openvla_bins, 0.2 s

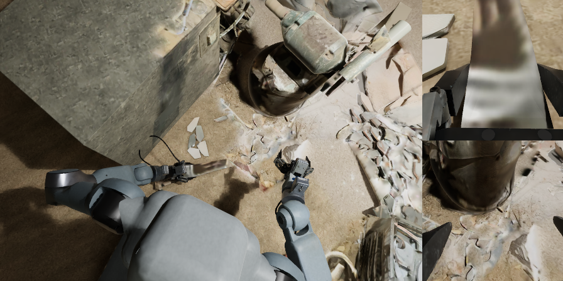R 328 49 1069, 23 -65 73, 96 28 -6, 101. L -90 159 1401, 74 2 67, 19 95 -24, 66. Camera 1428, 0 -22 -98

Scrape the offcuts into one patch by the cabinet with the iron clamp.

128 128 128 128 128 128 255 128 128 129 128 128 128 64
